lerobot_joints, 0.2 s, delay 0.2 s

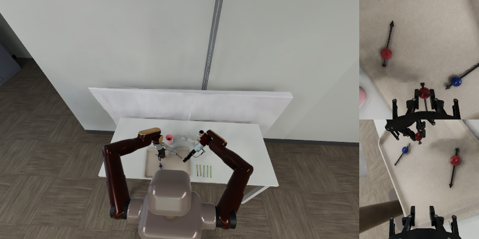R joints 82 32 -96 -69 61 52 59, 416 -53 89, -29 55 -78, 79 -33 -52, 28. L joints -100 27 124 -77 -34 19 -57, 453 129 46, -5 -13 -99, -94 35 1, 21. Camera -118 -35 1232, 63 4 -77, 7 -100 1
{"right_j1.pos": 81.7, "right_j2.pos": 31.8, "right_j3.pos": -96.0, "right_j4.pos": -69.3, "right_j5.pos": 60.8, "right_j6.pos": 52.0, "right_j7.pos": 59.4, "right_grip.pos": 42, "left_j1.pos": -100.3, "left_j2.pos": 27.4, "left_j3.pos": 124.4, "left_j4.pos": -77.4, "left_j5.pos": -33.7, "left_j6.pos": 19.0, "left_j7.pos": -57.4, "left_grip.pos": 32}

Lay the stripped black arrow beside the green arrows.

{"right_j1.pos": 82.6, "right_j2.pos": 30.1, "right_j3.pos": -98.3, "right_j4.pos": -69.4, "right_j5.pos": 64.9, "right_j6.pos": 51.7, "right_j7.pos": 56.6, "right_grip.pos": 43, "left_j1.pos": -101.1, "left_j2.pos": 22.2, "left_j3.pos": 122.6, "left_j4.pos": -80.0, "left_j5.pos": -34.3, "left_j6.pos": 21.3, "left_j7.pos": -57.8, "left_grip.pos": 16}
